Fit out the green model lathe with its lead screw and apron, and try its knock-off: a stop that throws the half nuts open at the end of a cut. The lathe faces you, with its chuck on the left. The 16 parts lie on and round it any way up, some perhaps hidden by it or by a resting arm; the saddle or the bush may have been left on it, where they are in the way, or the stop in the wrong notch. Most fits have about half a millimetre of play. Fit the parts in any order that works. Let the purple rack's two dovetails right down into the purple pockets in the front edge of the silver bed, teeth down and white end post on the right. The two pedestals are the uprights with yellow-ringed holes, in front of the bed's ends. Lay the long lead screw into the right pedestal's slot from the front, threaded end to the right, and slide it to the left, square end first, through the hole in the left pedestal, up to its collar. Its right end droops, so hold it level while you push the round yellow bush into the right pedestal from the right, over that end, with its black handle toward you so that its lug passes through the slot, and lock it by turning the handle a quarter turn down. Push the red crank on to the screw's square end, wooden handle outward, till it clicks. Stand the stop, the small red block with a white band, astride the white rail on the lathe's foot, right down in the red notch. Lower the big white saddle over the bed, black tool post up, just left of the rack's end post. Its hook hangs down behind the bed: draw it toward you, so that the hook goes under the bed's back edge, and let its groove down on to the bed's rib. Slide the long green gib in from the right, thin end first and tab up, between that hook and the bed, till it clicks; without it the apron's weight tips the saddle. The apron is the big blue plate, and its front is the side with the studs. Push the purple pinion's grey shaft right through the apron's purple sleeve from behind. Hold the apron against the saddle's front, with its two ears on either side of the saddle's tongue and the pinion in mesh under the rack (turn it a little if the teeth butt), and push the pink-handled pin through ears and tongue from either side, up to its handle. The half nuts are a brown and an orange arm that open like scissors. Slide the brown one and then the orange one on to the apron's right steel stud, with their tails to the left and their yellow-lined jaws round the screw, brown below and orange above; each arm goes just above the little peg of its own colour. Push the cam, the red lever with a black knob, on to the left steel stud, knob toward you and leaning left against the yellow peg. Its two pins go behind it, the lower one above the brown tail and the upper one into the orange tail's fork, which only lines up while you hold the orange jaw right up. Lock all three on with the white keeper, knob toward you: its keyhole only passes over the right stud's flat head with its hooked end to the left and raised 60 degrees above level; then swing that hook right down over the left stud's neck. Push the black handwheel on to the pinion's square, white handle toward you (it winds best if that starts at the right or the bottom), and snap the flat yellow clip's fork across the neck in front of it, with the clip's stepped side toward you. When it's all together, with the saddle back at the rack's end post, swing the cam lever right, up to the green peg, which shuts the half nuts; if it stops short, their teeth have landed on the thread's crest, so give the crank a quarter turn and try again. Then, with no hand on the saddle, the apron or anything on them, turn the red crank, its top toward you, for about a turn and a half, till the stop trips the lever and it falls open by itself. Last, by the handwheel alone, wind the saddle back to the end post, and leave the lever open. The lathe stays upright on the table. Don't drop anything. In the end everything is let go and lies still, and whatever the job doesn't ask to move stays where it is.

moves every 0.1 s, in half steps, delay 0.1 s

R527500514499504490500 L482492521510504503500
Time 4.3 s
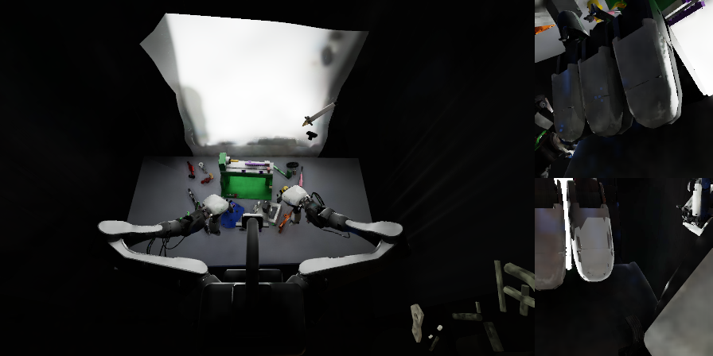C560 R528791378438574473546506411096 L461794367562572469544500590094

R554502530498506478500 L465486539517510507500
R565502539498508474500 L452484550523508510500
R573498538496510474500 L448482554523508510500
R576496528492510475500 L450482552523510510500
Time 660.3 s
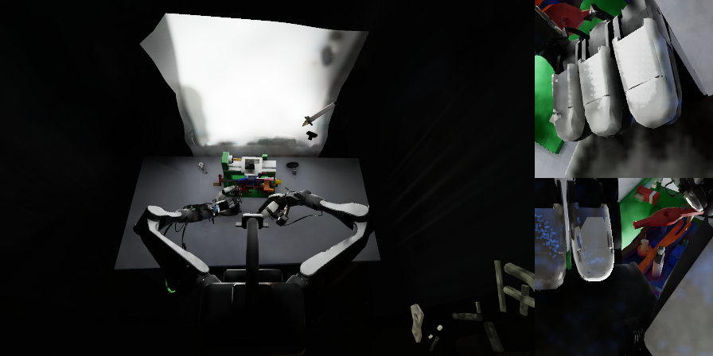C560 R500806378404500472515416449089 L470799410520483596570571498016

L500500496
L502502494
L503504492
L502504494
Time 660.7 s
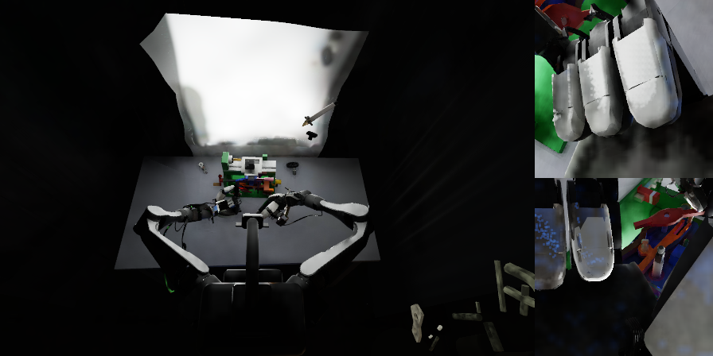C560 R500806378404500472515416449089 L470799410521482596570571498016

L502504494
L502506494
L502504494
L502502496
L502500498
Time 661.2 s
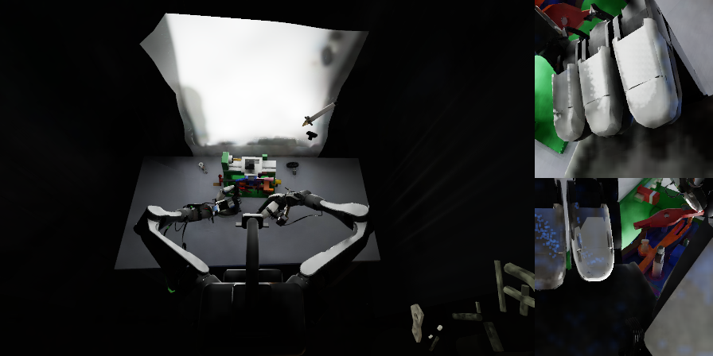C560 R500806378404500472515416449089 L470799410521482596570572498016

L502500500
hold
hold
hold
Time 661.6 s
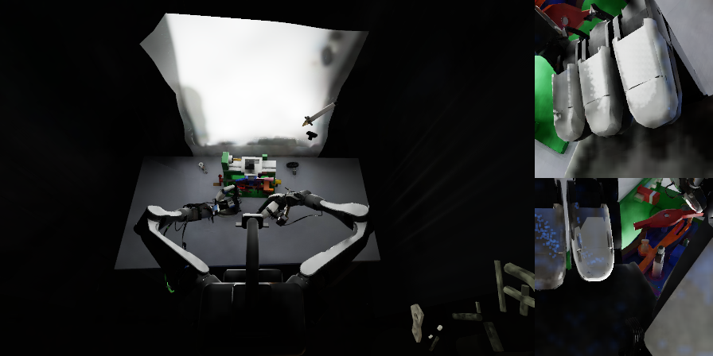C560 R500806378404500472515416449089 L470799410521482596570572498016

hold
R479474490495510514500
R457450483490520527500
R450436478488522531496
R456438478490520531500
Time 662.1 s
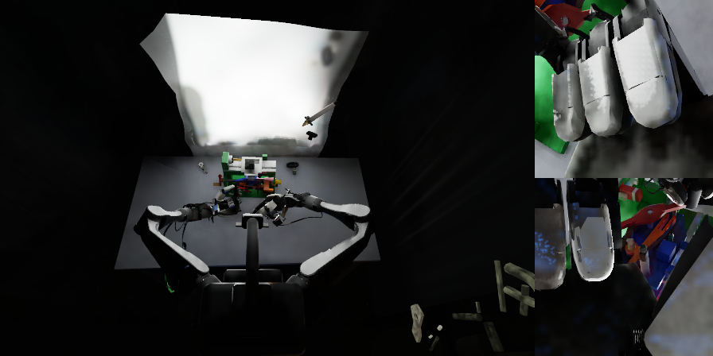C560 R494798377403485484521415452089 L470799410521482596570572498016

R463440485490522529489
R469442492488524527491
R474446496488524527485
R478448502486526527489
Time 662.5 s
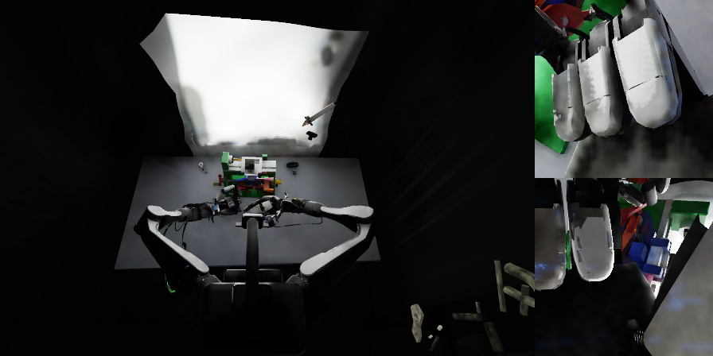C560 R487786376407464503531416454079 L470799410521482596570572498016

R483454509486526525484
R489460513488526523489
R496468520488528519485
R500476526487530517489
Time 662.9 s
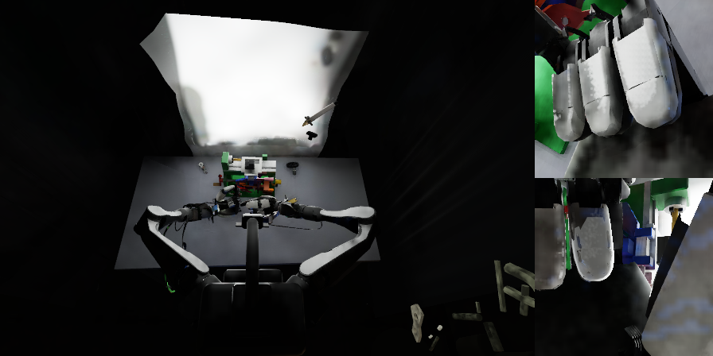C560 R484777380416451525535417456061 L470799410521482596570572498016

R506484531485532515485
R508492531483532513489
R515502533483534509485
R519510536483534507489
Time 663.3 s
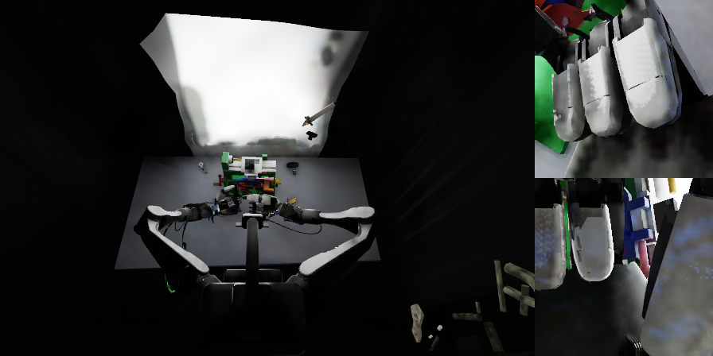C560 R487775388430448550533415458044 L470799410522482596570572498016

R525520536482534505486
R527528536480534500491
R533538535480532496495
R537542535480534496500
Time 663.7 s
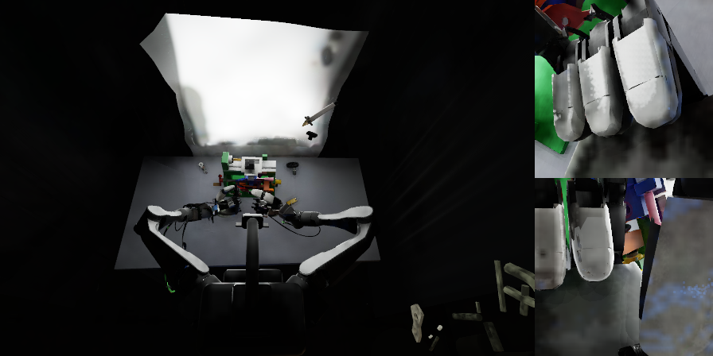C560 R493780396446456572524410463031 L470799410522482596570572498016

R540550531478532494500
R540554527479530492500
R525532514486518495500
R527534512487518493500
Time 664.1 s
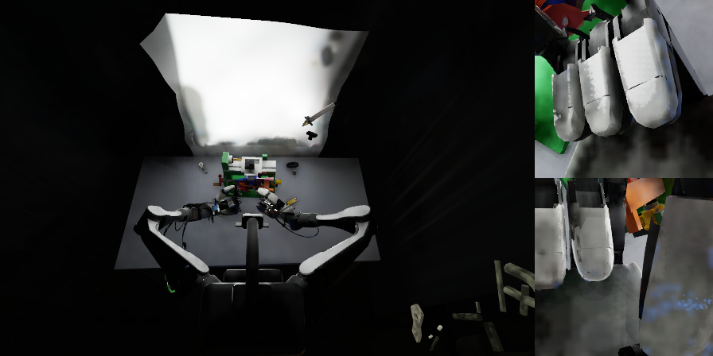C560 R500789401461469587515405472031 L470799410522482596570572498016

R535548515481524492500
R525538512487518493500
R527540508485516493500
R536552507479520492500
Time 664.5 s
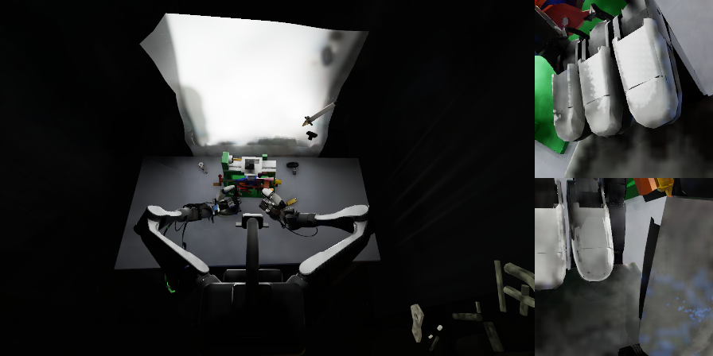C560 R506797403471481594508402483031 L470799410522482596570572498016

R530540506485516493500
R527536510487516493500
R527538512485516493500
R521530510486512495500
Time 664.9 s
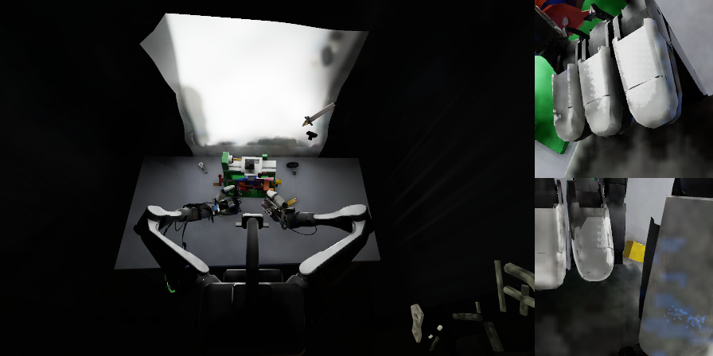C560 R512806404482495598502400495031 L470799410522482596570572498016

R510514521494506498500
R502502528
R501498532
R502498526
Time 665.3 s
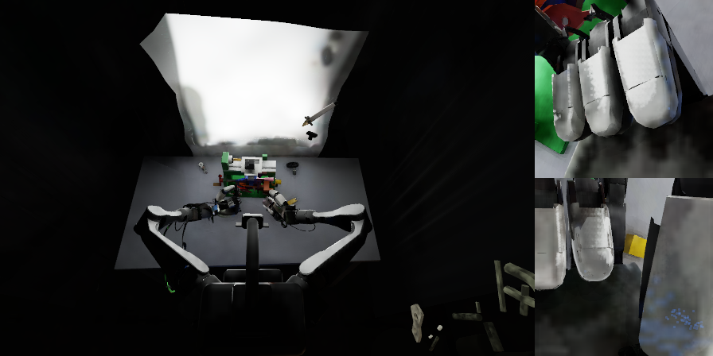C560 R513808408485498599500400498031 L470799410522482596570572498016

R500498520
R499500516
R499500516
R501500516
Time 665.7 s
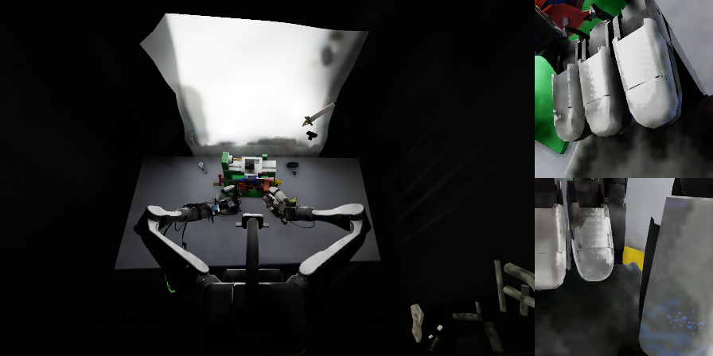C560 R513807412485498599500400497031 L470799410522482596570572498016

R501498516
R501500512
R500500506
hold
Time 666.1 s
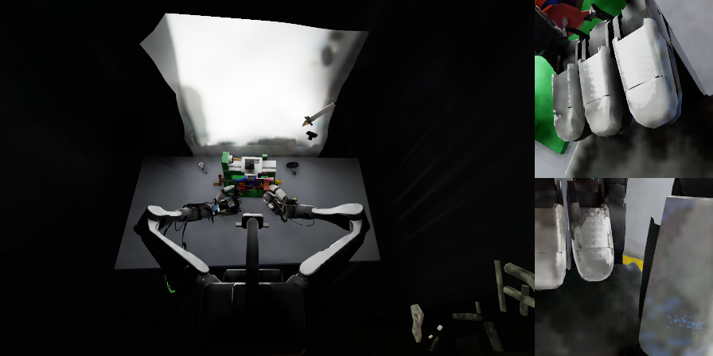C560 R514807414485497599500400497031 L470799410522482596570572498016

hold
hold
R500500500502500500471
R500500500500500500471
R500500500500500500484
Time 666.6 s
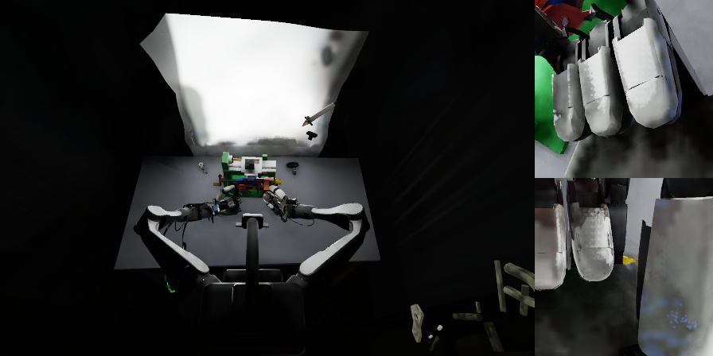C560 R513807414485497599500400497014 L470799410522482596570572498016

R500500500500500500490
R500502498500500500490
R500500498500500500490
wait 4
R498496498498500494490 L500500498498498500490
R494492496499500488490 L498500496498494502490
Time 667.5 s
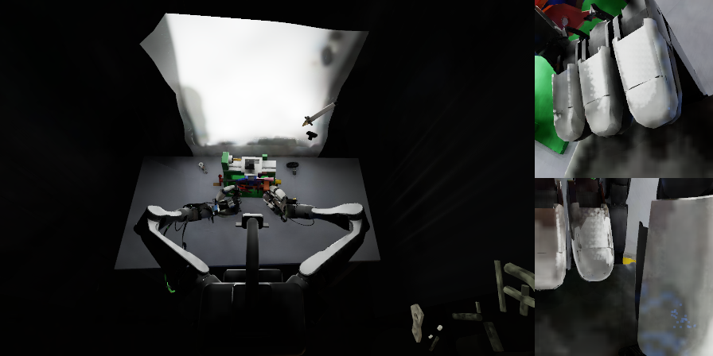C560 R513807414485497599499400497014 L470799410521482596570572498016

R494490498499500486490
R494490498499500486490 L500498498
R496490498499500486490
R496492498499502486490 L500498502
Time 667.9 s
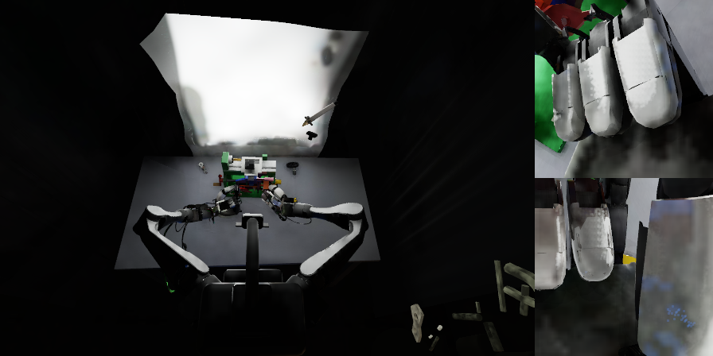C560 R513805414485499599489401497014 L470799410520483597569572498016

R496494498499500492490 L502498502500500504490
L502496504502500506490
L502496504
L502496502
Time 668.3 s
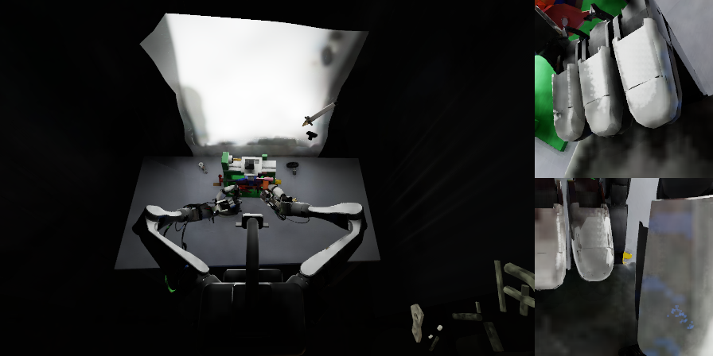C560 R513804414485500599486401498014 L470799410520483597568574499016

L500500502500500498490
L498500504500500494490
L496502502499500492490
L496504504499500490490
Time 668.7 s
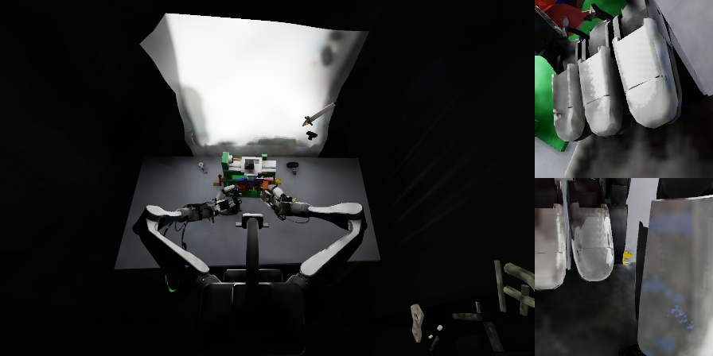C560 R513804414485500599485401498014 L470799410520483597569572498016

L496506504499500490490
L496506504501500490490
L500502504500500496490
L504500502
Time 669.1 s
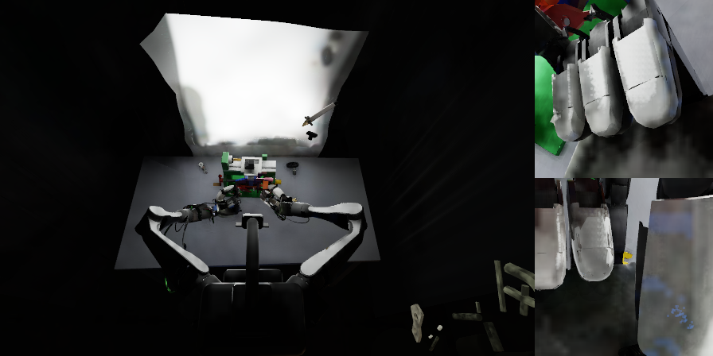C560 R512804414485500599485401498014 L469800411519482597573568498016

L506498502500500506490
L506494502501500510490
L506492502501498512490
L506492502501498512490
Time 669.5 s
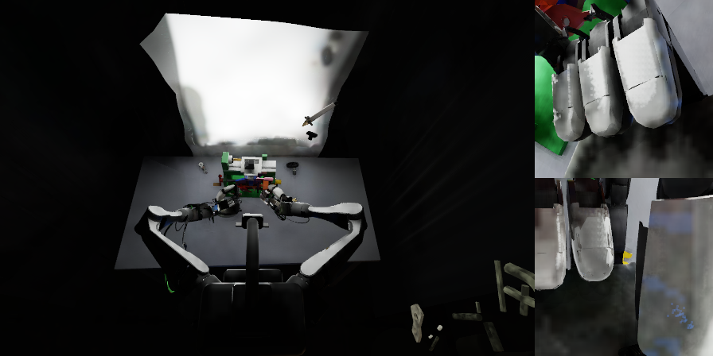C560 R513804414485500599485401498014 L470800411520483596569572498016

L504496502500500506490
L500498504
L498500504500498496490
L498500504501498492490
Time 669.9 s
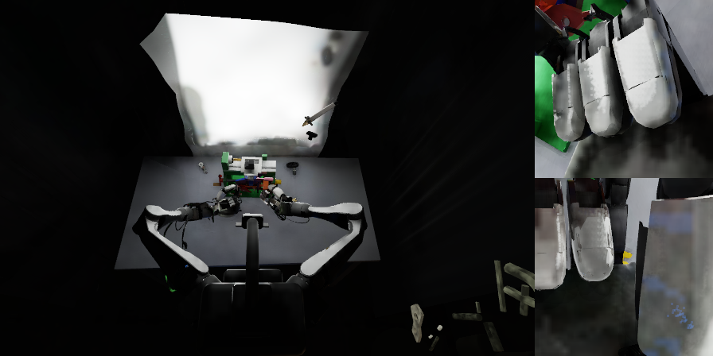C560 R513804414485500599485401498014 L470799411521484596568574498016

L499500510500500494490
L501498514
L501498512
L501496510
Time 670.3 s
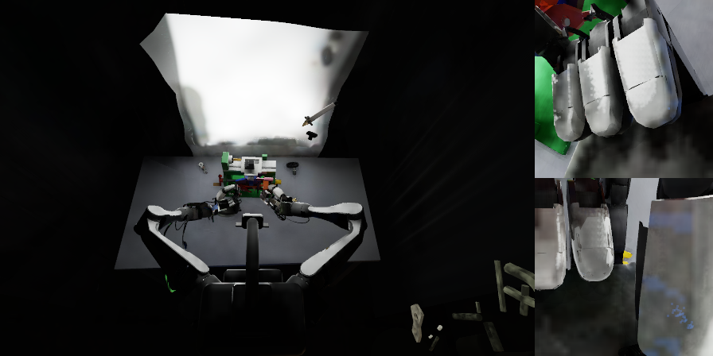C560 R513804414485500599485401498014 L470799411522483596569572497016

L501496510
L501496508
L501496508
L501496508
L501498508
L502498506
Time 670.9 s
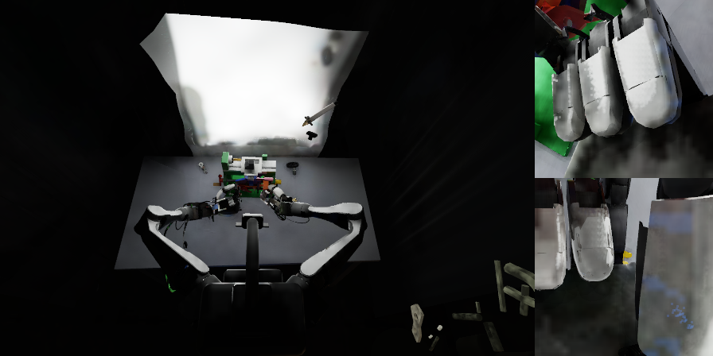C560 R513804414485500599485401498014 L471799412521483596569572498016

hold
hold
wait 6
L500498500502498504490
L500498498504494506490
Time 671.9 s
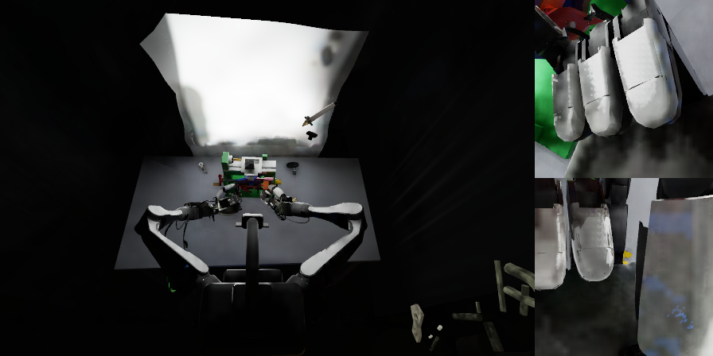C560 R513804414485500599485401498014 L471799412520482596569572499016

L500500496504494506490
L500502496504494506490
L498502496506494502490
L498504498506496496490
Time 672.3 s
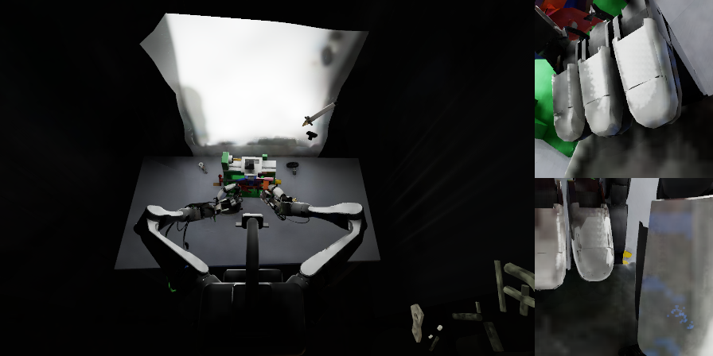C560 R513804414485500599485401498014 L471799412517479596567574505016

L496504500505496492490
L494506500505496492490
L494506500503494490490
L494506500503494490490
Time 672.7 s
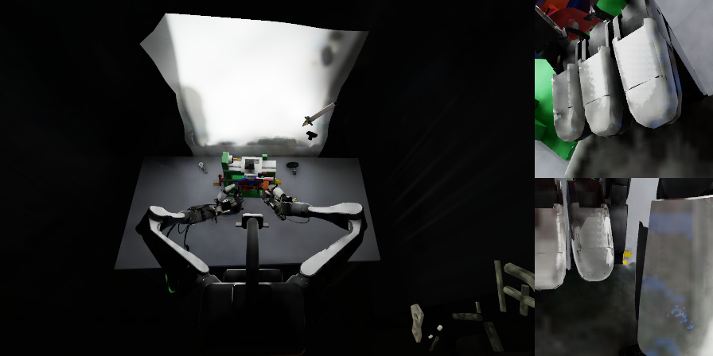C560 R513804414485500599485401498014 L471799412513475596571570509016

L494504502503496492490
L494502502502496496490
L496500502502498502490
L500498504500498506490
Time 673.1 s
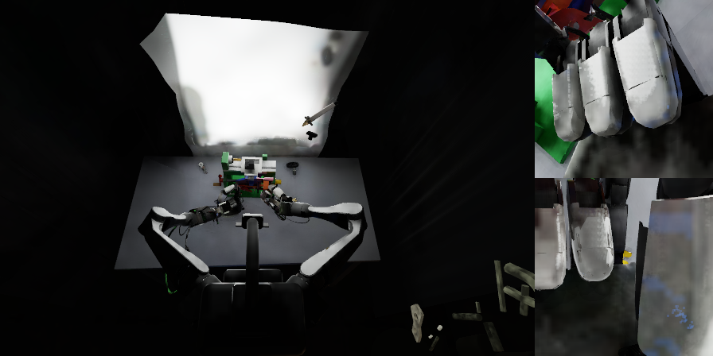C560 R513804414485500599485401498014 L471800411511473596573568511016

L502496504499498508490
L502496502501498510490
L500496502501498510490
L500496504499498508490
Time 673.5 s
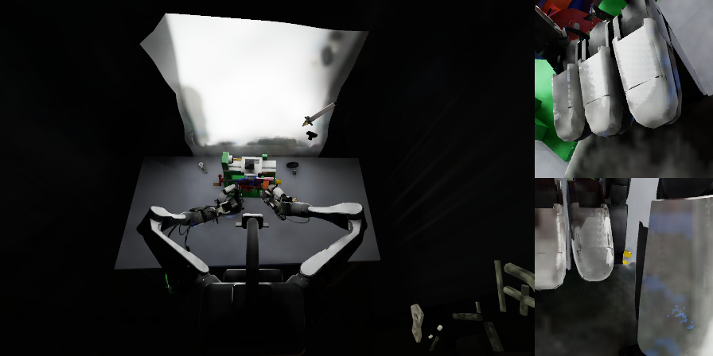C560 R513804414485500599485401498014 L471799411512473595569572512016

L498500504498500502490
L496502504498500498490
L496502504500500496490
L494502506500498496490
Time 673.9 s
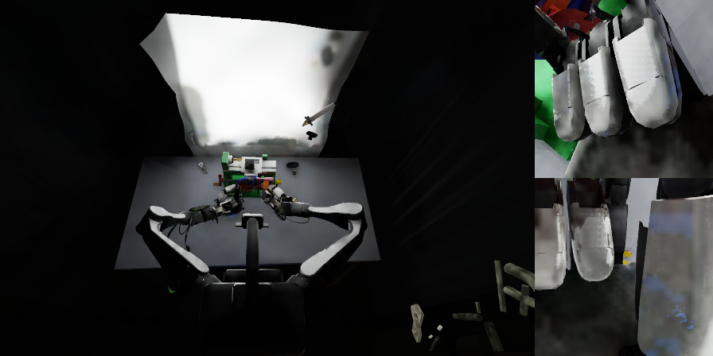C560 R513804414485500599485401498014 L471799412512474596569572511016

L494502504
L496502504
L496502504
L496502504
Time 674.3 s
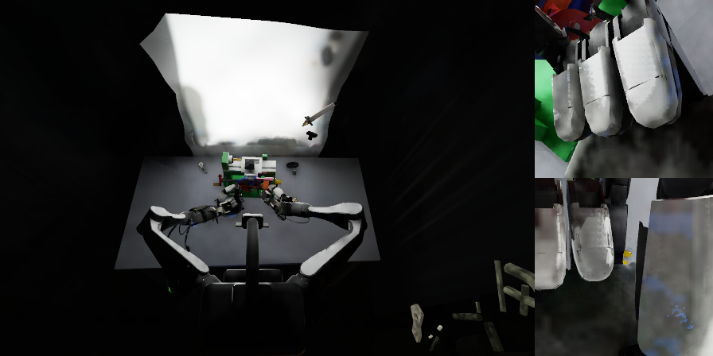C560 R513804414485500599485401498014 L471799412512473596570571511016

L496500504
L496500504
L496500504
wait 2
L496502498496506498490
L494504494490510497490
L497506490492512495490
L499508486494512494490
L499508488499510490490
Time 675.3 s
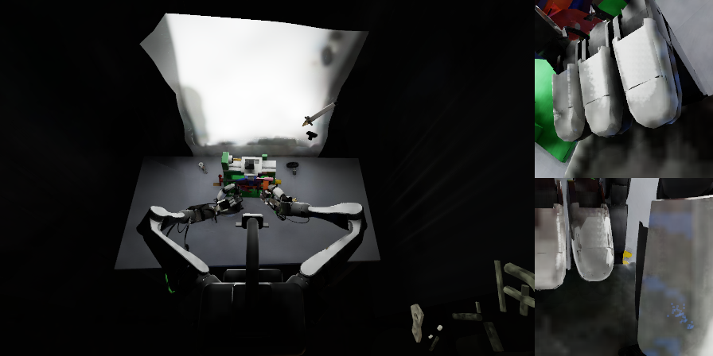C560 R513804414485500599485401498014 L470799413514479597574567504016

L499508490501506486490
L501510490501506488490
L501510490501506490490
L502508494
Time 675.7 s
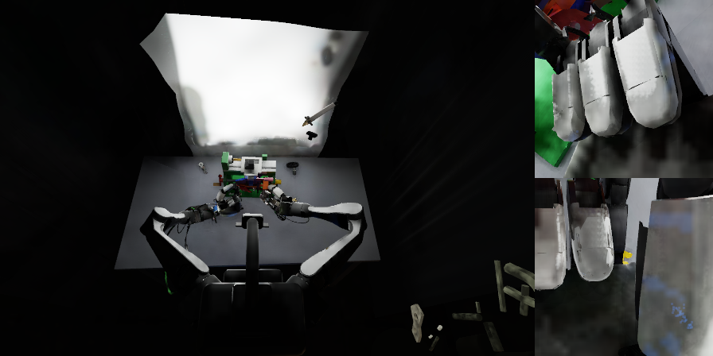C560 R513804414485500599485401498014 L469800413514477596579561503016

L506506498502502502490
L504506496
L504504496
L502506496
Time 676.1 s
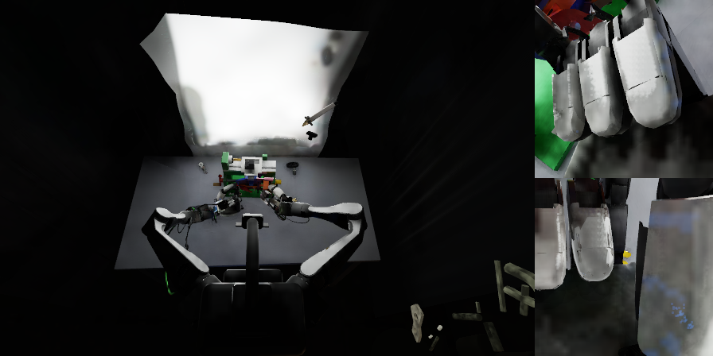C560 R513804414485500599484401498014 L469800413515475596579561503016

L502506496
L502504496
L500504496
L502504496
L502504496
L502504496
L502504496
L500504496
L500504498
hold
R500500500500502498490
R500498502500502496490
R496496500500500494490
R496496500
R498496500500500494490
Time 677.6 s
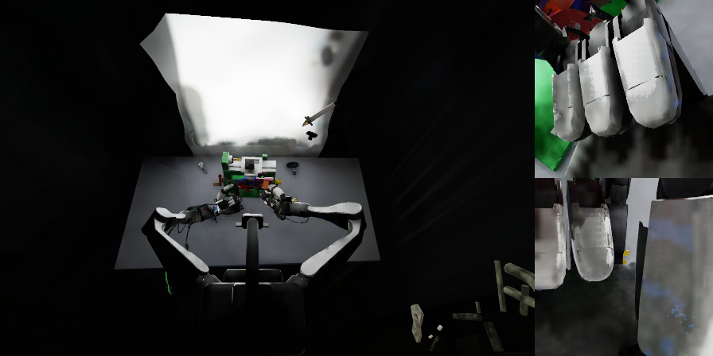C560 R513804414486500599483402498014 L470800413515476596579561503016

R498496500501500492490
R496496500
R496498498
R496498498
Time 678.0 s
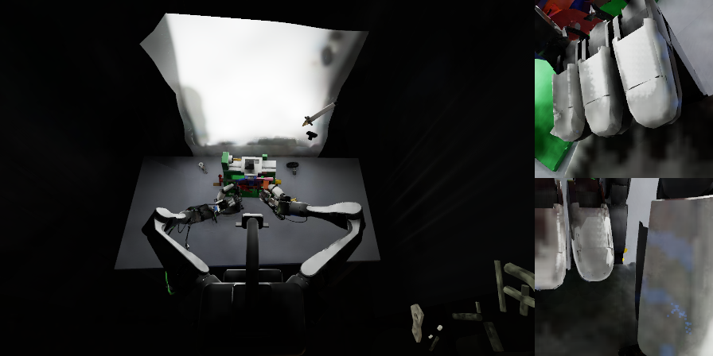C560 R513804414487501599481402499014 L470800413515476596579561503016

R496498500
hold
hold
hold
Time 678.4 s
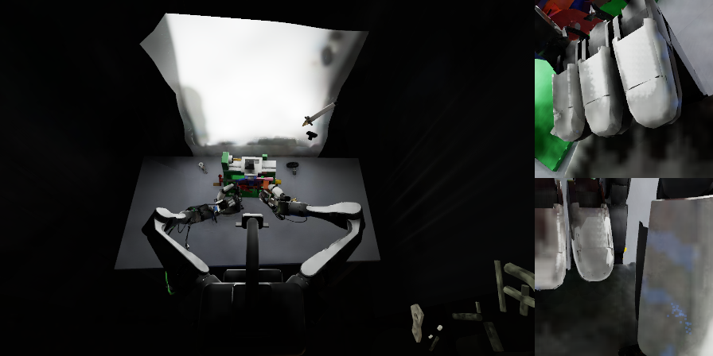C560 R513804414487501599480402498014 L470800413515476596579561503016

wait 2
R504502502500500504490
R508506505501502508490
R508504505501502508490
R506504504499502510490
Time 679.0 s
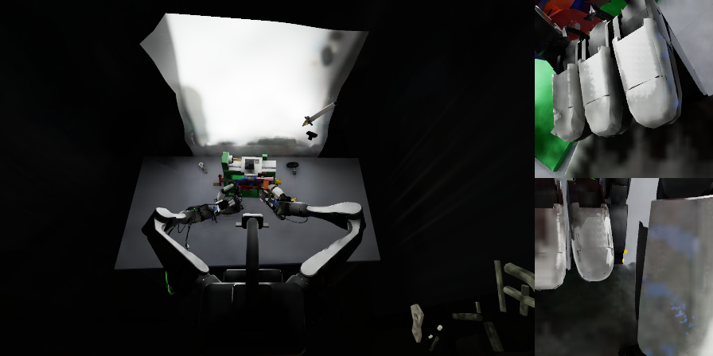C560 R513804414486500599481402497014 L470800413515476596579561503016

R508506505499502510490
R506502504499502508490
R504500502
R504500502
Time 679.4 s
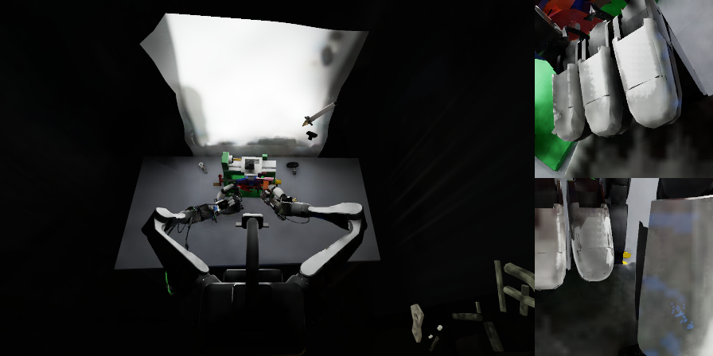C560 R513804414485500599485401497014 L469800413515475596579561503016

R504500502
R504500502
hold
hold
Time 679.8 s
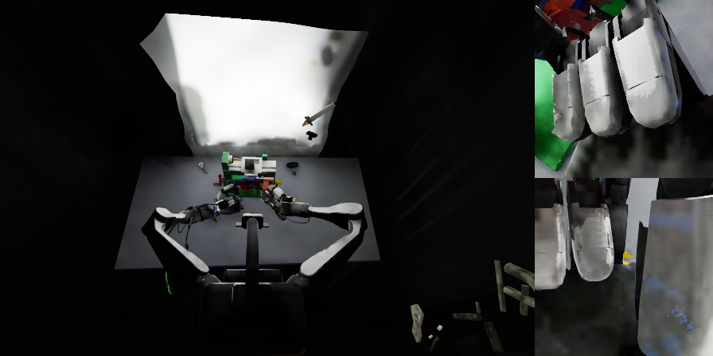C560 R513804414485500599486401498014 L469800413515476596579561503016

hold
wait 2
R502500502500500500518
R502500502500500500518
R502502502500500500513
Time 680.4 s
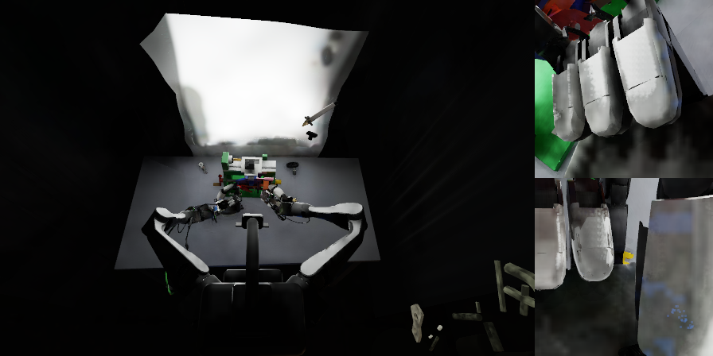C560 R513804414486500599487401498017 L470800413515476596579561503016

R502502500500500498508
R502502498500500498506
R500500498500500498505
R498500498500498500505
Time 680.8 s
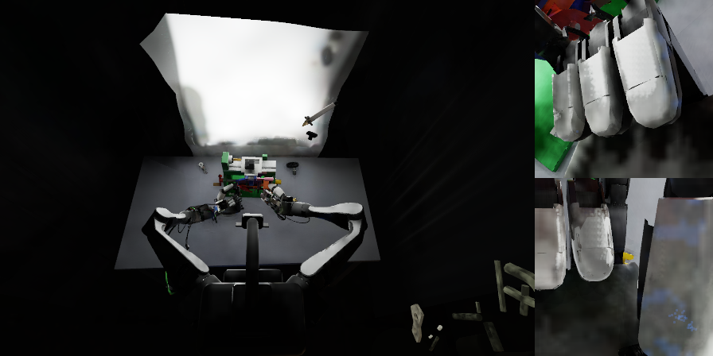C560 R513804414486500599487401498021 L470800413515476596579561503016

R500500500500498500505
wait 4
R491502483
R483502467
R472504444
R463506429
R470506446496494500500
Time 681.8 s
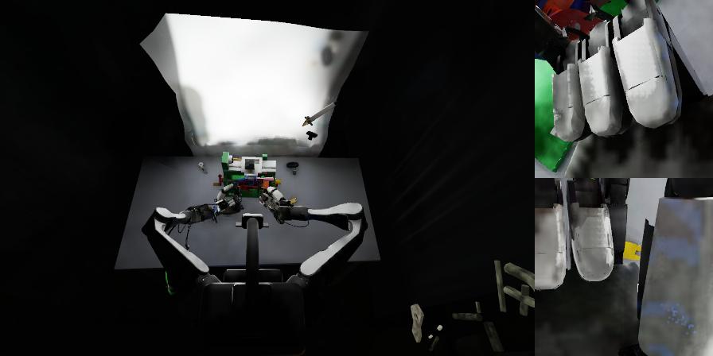C560 R510805407488499599487401497021 L470800413515476596579561503016

R458476449506482506506
R448446448515474513506
R448436442517470515516
R449438438517468517515
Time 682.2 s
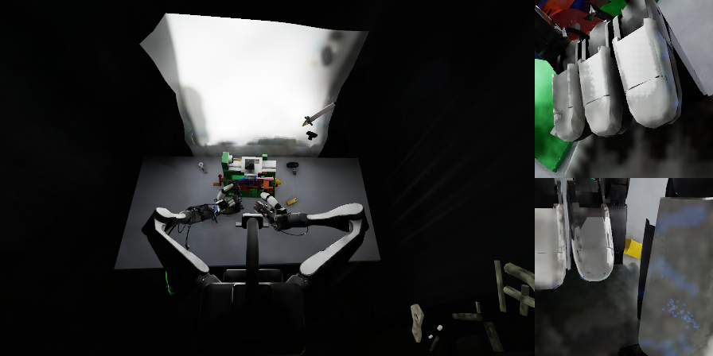C560 R501797397472490596494401487025 L470800413515476596579561503016

R456440442517468515523
R462444449517468513519
R466450453517468511524
R469456455515466509520
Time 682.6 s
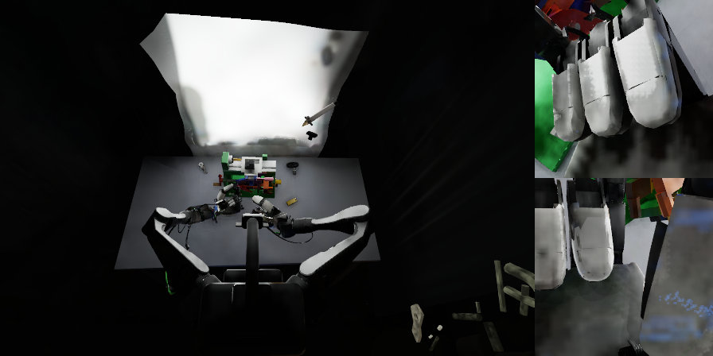C560 R492786387453474584507404474044 L470800413515476596579561503016

R477464464515466507524
R482470473518466505519
R488482475516466503524
R490488477516466501519
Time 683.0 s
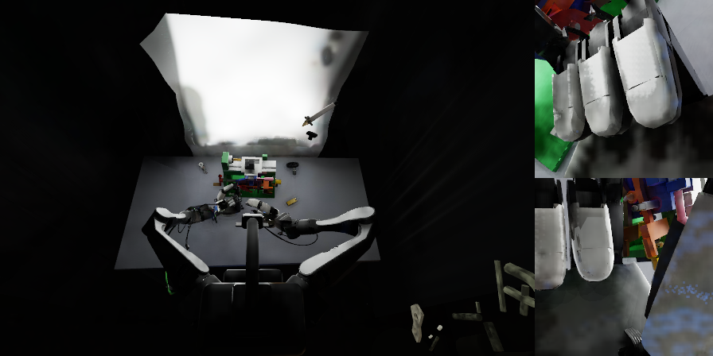C560 R487779380435462566520408467064 L470800413515476596579561503016

R495498484516468497523
R499506488514468495518
R505516492512466495518
R508522497513466493513
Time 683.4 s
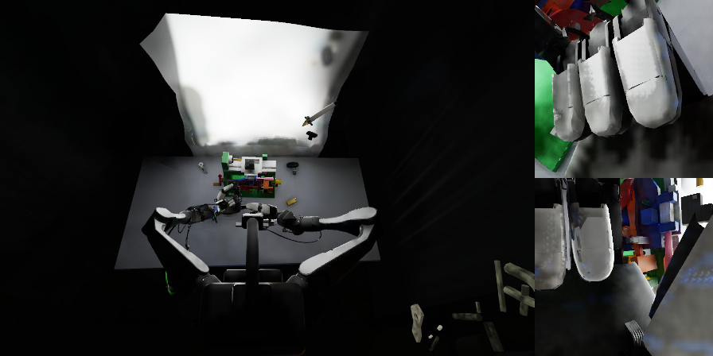C560 R485779375421458543527411462082 L470800413515476596579561503016

R516532503513466491509
R519536508513466491507
R525546512511466489505
R529548516509466489500
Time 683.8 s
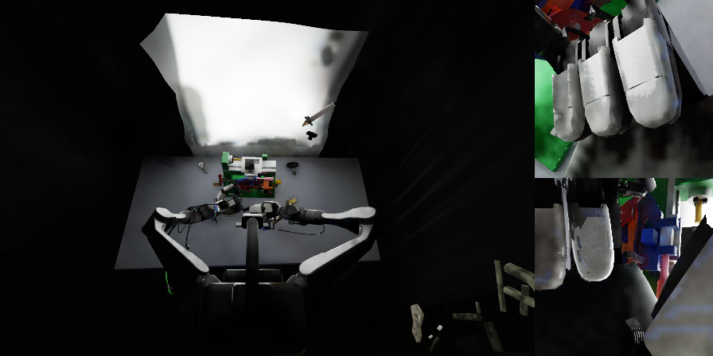C560 R488787375409462518529413461088 L470800413515476596579561503016

R530548524507468492500
R530542530504476494500
R524536524505480492500
R521528520502484494500
